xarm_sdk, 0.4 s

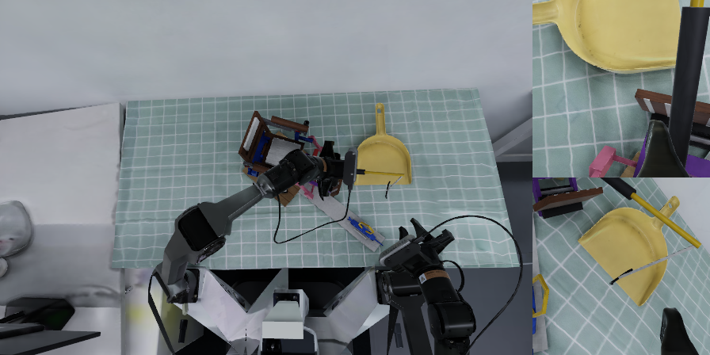R 122 -293 270, 82 3 -57, 46 -64 62, 27. L 301 -151 171, 25 -51 -83, -93 10 -34, 36. Camera 0 -11 1062, 30 6 -95, 1 -100 -6
right.set_servo_cartesian([121.6, -292.9, 270.4, 132.5, -32.5, 66.1])
right.set_gripper_position(232)
left.set_servo_cartesian([300.8, -150.9, 170.6, -157.6, -26.7, -106.6])
left.set_gripper_position(309)

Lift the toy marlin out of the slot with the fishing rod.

right.set_servo_cartesian([121.6, -292.9, 270.4, 132.6, -32.5, 66.1])
right.set_gripper_position(239)
left.set_servo_cartesian([298.1, -156.3, 173.5, -157.3, -27.5, -106.9])
left.set_gripper_position(316)
